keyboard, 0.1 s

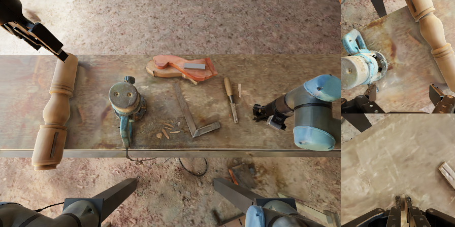R 410 642 165, 0 100 -1, -84 0 54, 10. L -330 320 271, 0 100 -1, -91 0 42, 84. Camera 669, 0 96 28, 100 0 0

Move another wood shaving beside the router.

R> r3 x9 L> x1
